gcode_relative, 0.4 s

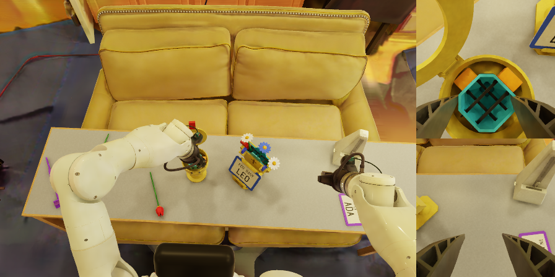R 386 -434 469, 50 -1 -87, -2 -100 0, 44. L 484 47 358, 18 -17 -97, -62 -78 2, 62. Camera 12 -34 1450, 46 2 -89, 4 -100 -1

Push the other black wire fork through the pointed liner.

T1 G91 G1 X0.1 Y-0.3 Z0.1 A0.0 B0.0 C0.0 S44.4
T2 G91 G1 X0.6 Y0.1 Z0.0 A0.0 B0.0 C0.0 S26.4
